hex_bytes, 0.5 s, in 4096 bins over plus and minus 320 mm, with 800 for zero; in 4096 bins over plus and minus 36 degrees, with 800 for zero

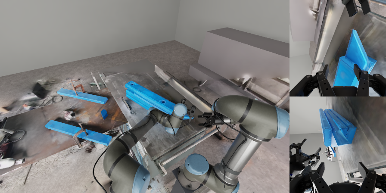R 427 853 676, -94 29 16, 28 95 -11, 88. L 295 771 742, 30 67 68, -27 74 -62, 69. Camera 993, 0 66 75, 100 0 0

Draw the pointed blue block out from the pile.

8467FC86882A7FC8000007FE8058108027FA7F9FFE
